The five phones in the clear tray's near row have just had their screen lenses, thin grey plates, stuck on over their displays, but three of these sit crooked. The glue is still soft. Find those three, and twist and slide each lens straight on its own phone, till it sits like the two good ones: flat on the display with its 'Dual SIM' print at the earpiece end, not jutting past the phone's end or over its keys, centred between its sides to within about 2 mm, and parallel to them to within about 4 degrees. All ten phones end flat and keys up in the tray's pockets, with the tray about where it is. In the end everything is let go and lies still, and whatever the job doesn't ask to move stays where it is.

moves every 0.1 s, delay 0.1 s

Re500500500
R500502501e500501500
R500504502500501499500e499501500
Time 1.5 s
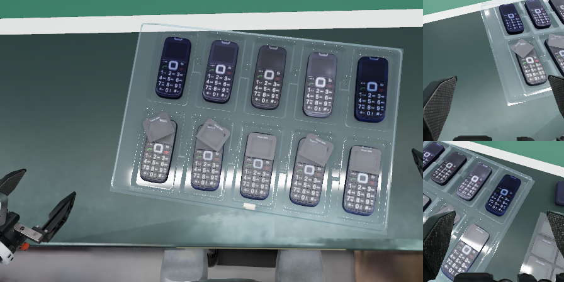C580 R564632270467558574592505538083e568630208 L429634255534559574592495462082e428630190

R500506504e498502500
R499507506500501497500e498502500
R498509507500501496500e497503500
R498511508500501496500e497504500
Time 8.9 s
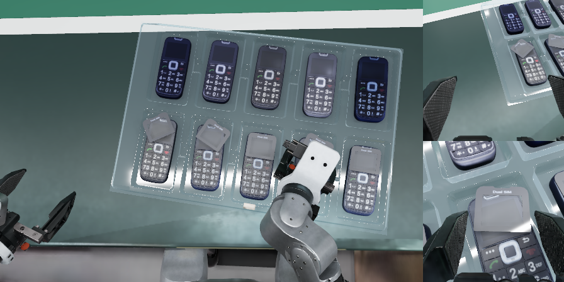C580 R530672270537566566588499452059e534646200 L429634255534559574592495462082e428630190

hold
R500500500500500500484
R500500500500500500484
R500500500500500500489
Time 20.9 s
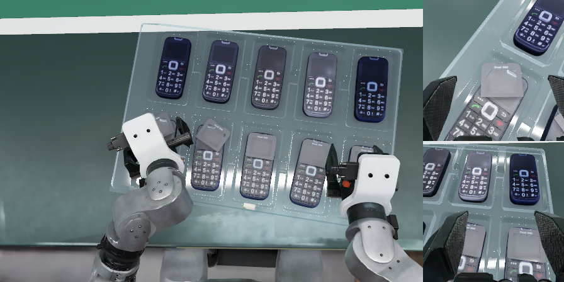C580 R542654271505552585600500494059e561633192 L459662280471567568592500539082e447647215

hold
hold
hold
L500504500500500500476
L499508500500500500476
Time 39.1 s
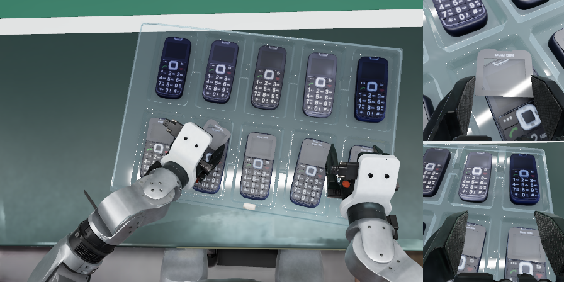C580 R542654270505552585600500494059e561633192 L485672277543567560582499443048e432638219

L500496501
L500498501
L499498501
L500498501
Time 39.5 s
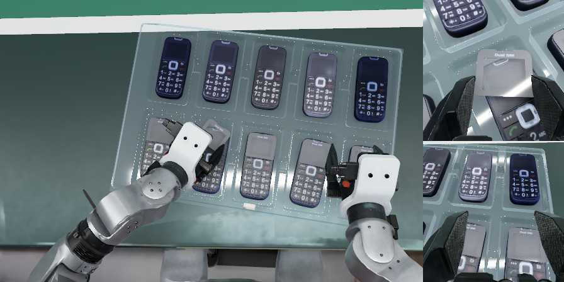C580 R542654270505552585600500494059e561633192 L485672277543567560582499443048e432638219

L500498501
hold
hold
L500499499500494500500
L501500498500488500500
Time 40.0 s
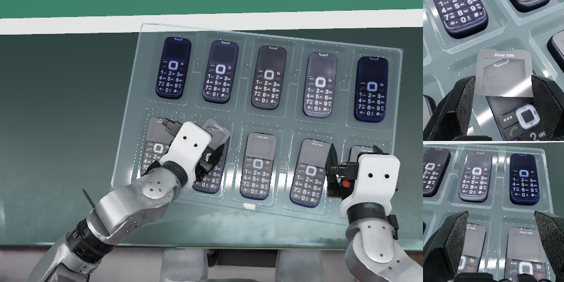C580 R542654270505552585600500494059e561633192 L484671277542567561583499444048e433639219

L502500496500485500500
L501501496500485500500
L500501495500485500500
L501501495500485500500
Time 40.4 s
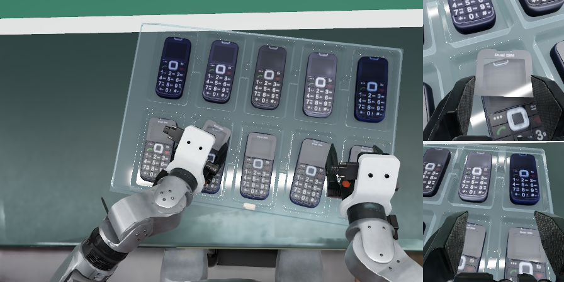C580 R542654270505552585600500494059e561633192 L485671277531567567591499458048e438642216

L501501495500485501500
L501502495500485501500
L502503494500485501500
L502502495500490501500
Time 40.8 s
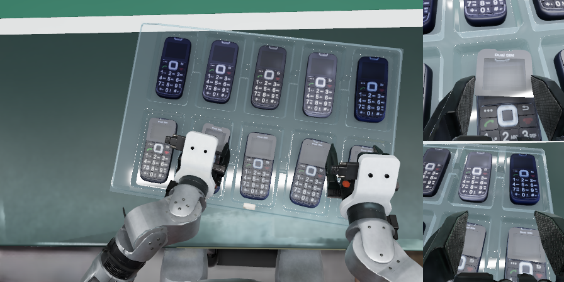C580 R542654270505552585600500494059e561633192 L485671276518567572597499477048e444646213

L502503497500496501500
L501506497
L503505497
L503504496
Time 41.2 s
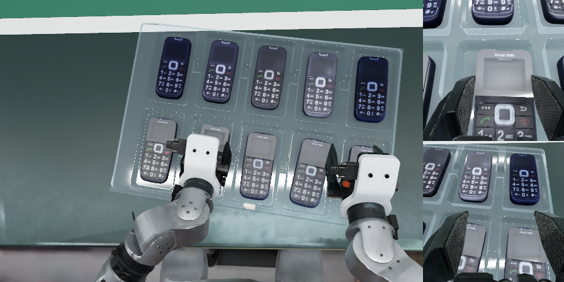C580 R542654270505552585600500494059e561633192 L485671275513566574599500483048e447647211

L503503496
L503503497
L503503497
L503502497
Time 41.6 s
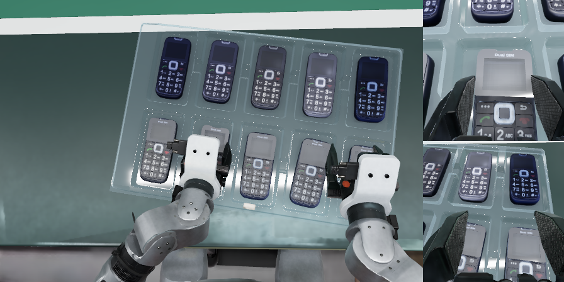C580 R542654270505552585600500494059e561633192 L485672275513566574599500483048e447647211

L502502498
hold
hold
hold
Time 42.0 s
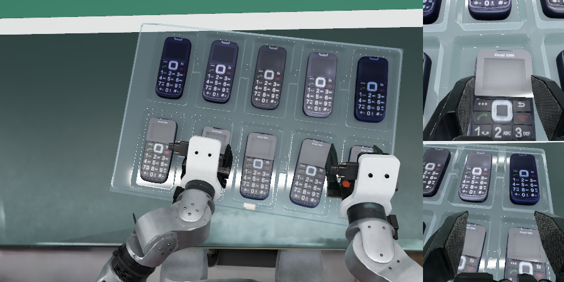C580 R542654270505552585600500494059e561633192 L485672275513567573598500483048e447647211

hold
L500499500
L500498500
L499498500
L499498501500499500500
L499499501
L499500501
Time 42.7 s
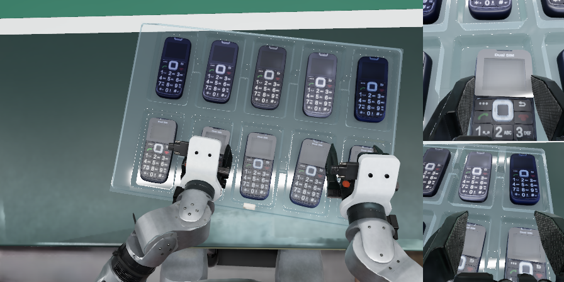C580 R542654270505552585600500494059e561633192 L485672275513567573598500483048e447647211

L500501500
L500501500
hold
hold
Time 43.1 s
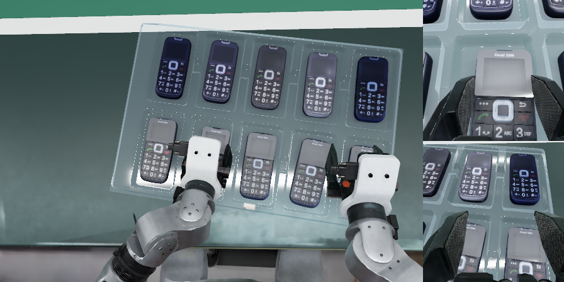C580 R542654270505552585600500494059e561633192 L485672275512567573599500483048e447647211

hold
L500500500500500500514
L500500500500500500513
L500500500500500500509
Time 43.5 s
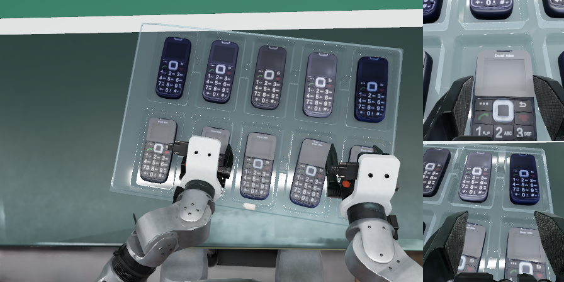C580 R542654270505552585600500494059e561633192 L485672275512567573599500484055e447647211

hold
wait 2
L500494500
L500488500
L500484500
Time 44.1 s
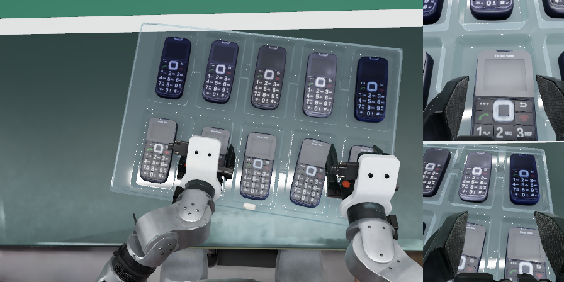C580 R542654270505552585600500494059e561633192 L485672275512567573599501483060e447647211

L495485502
L490488502501501499500
L486488502
L485488502502501499500
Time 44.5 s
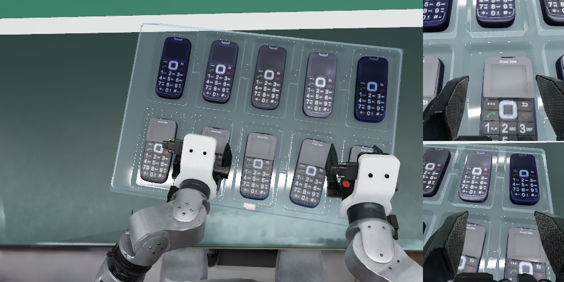C580 R542654270505552585600500494059e561633192 L483668275512567573598501483060e447647212

L486489502502501498500
L485489502
L490491502501501498500
L490491502
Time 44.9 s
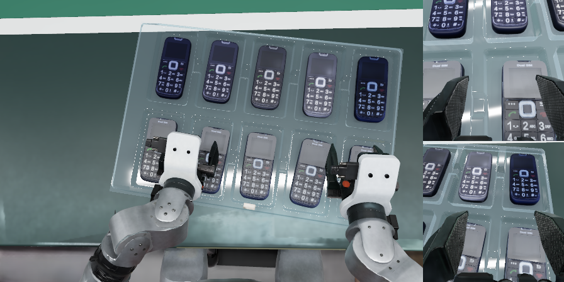C580 R542654270505552585600500494059e561633192 L478665275514566574598501481060e443645212

L487491502501501499500
L485489502502501499500e481490500
L484489502e480489499
L485488502502501498500
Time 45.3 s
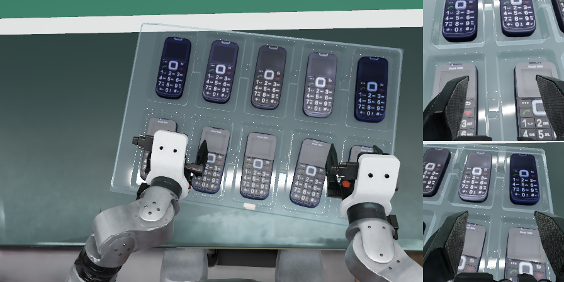C580 R542654270505552585600500494059e561633192 L473662276515565574598501480060e438643212

L486488503502501498500
L488490503
L488489503
L486489503502500499500
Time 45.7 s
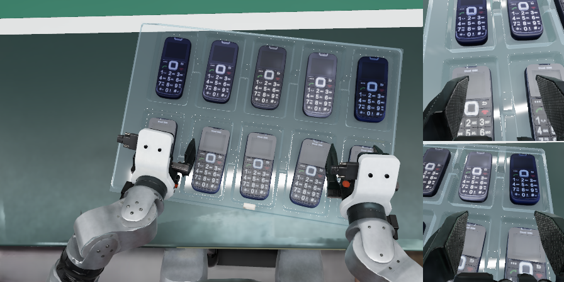C580 R542654270505552585600500494059e561633192 L469660276517564575598500478060e433640211

L484488503502501499500
L483488503
L483487504503501499500
L483487504503500499500
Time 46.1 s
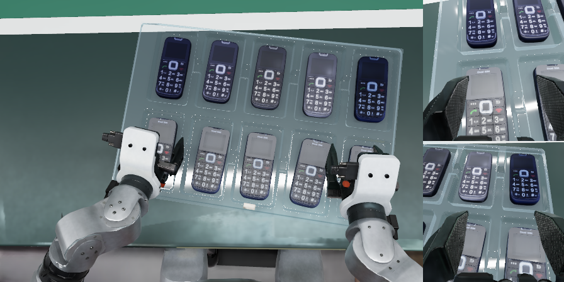C580 R542654270505552585600500494059e561633192 L465657276519564575597500476060e429637210

L486489504503500499500
L491491504e491491499
L495494503e494493500
L497495503
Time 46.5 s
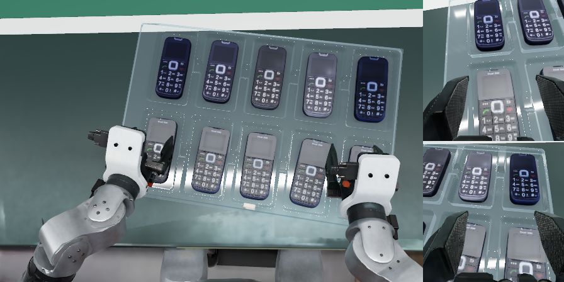C580 R542654270505552585600500494059e561633192 L461655277520562576597499475060e427634208

L498498502
L497498502
L497498502
L497498502
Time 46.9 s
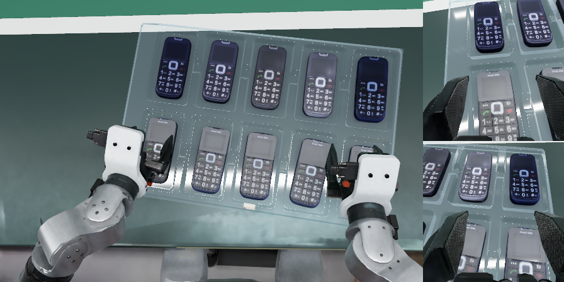C580 R542654270505552585600500494059e561633192 L461654277521562576597499475060e426633208

L497498502
L498499501
hold
hold
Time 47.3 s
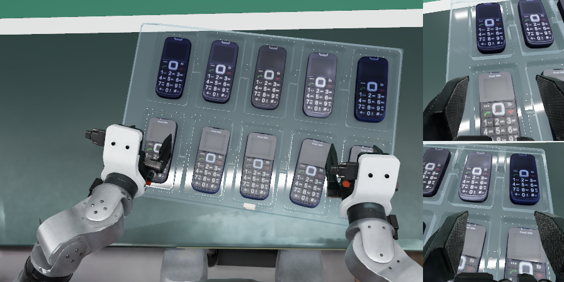C580 R542654270505552585600500494059e561633192 L461654277520562576597499475060e426633208

hold
hold
hold
hold
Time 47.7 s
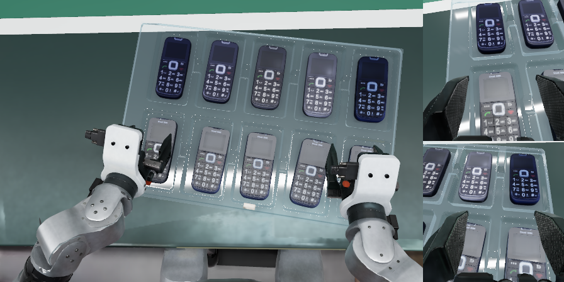C580 R542654270505552585600500494059e561633192 L461654277520562576597499476060e426633208

hold
hold
hold
hold
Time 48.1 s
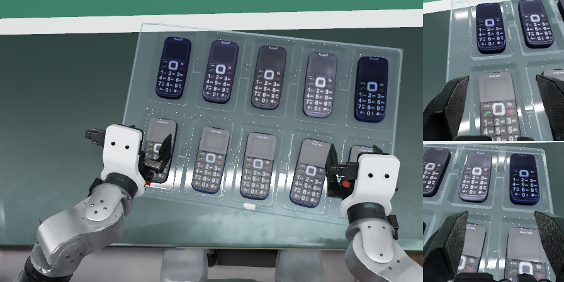C580 R542654270505552585600500494059e561633192 L461654277520562576597499476060e426633208

hold
hold
hold
hold
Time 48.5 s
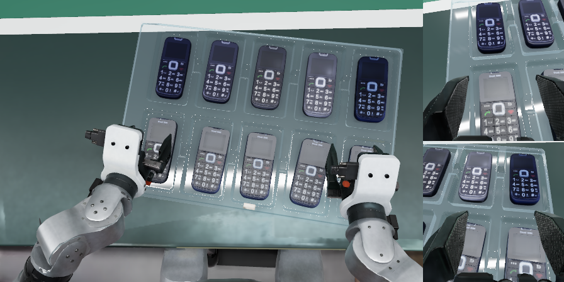C580 R542654270505552585600500494059e561633192 L461654277520562576597499476060e426633208

done
